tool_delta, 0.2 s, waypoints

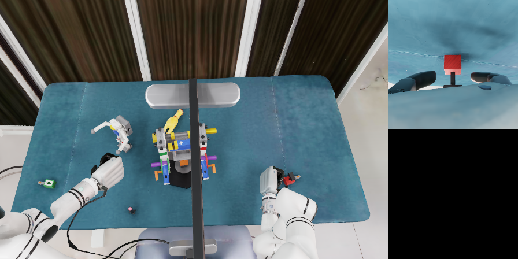R 345 1195 441, 66 71 23, -33 -1 95, 48, tips -11 92 128, -26 130 150, -24 69 86, -40 74 74, -55 78 62. L -313 981 417, -49 63 59, 86 26 44, 39, tips -12 91 125, 3 126 151, 10 72 83, 28 75 80, 45 79 71. Camera 1238, -1 87 49, 100 1 0

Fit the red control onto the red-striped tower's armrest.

R498500507500501500507t500501499i500499500 L499500500500500500507t500501499i500500500
